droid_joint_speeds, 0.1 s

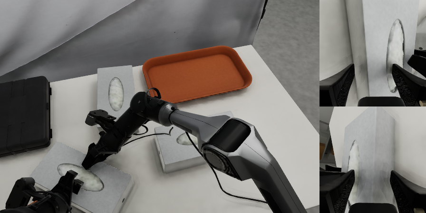R joints 37 145 -110 59 61 -38, 373 111 56, -19 77 -61, 53 -44 -72, 61. L joints -17 87 -29 -70 11 5, 290 178 58, 47 -28 -84, 58 -61 53, 66. Camera 29 18 733, 56 -17 -81, -28 -96 0

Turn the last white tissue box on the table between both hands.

[0.04, -0.01, 0.02, 0.02, -0.01, 0.02, 0.46, -0.03, 0.08, -0.12, 0.18, 0.03, -0.17, 0.41]
